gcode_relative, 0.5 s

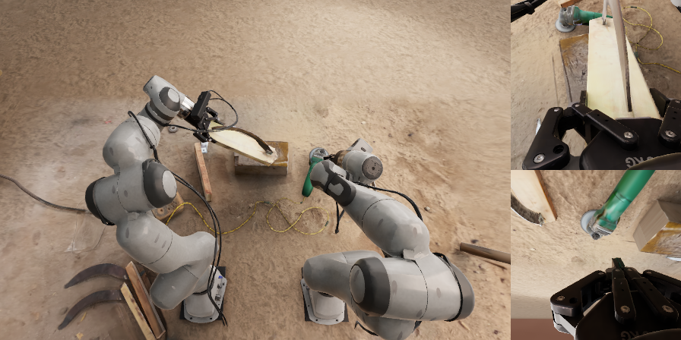R 469 -290 263, 61 9 -79, -14 99 0, 0. L 564 196 293, -12 -65 -75, -96 25 -7, 86. Camera -136 10 1220, 49 2 -87, 1 -100 -2

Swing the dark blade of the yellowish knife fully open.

T1 G91 G1 X10.7 Y62.3 Z-4.7 A0.6 B-1.5 C1.8 S0.2
T2 G91 G1 X14.2 Y-44.6 Z-25.2 A-5.9 B3.8 C8.1 S44.9
